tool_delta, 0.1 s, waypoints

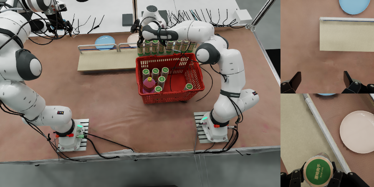R -22 977 932, -24 97 10, 44 2 90, 54. L -535 767 811, 0 100 -9, 100 0 8, 89. Camera 1165, -2 90 44, 100 2 0

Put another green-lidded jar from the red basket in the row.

R503508504498501502459 L500500500500500500501
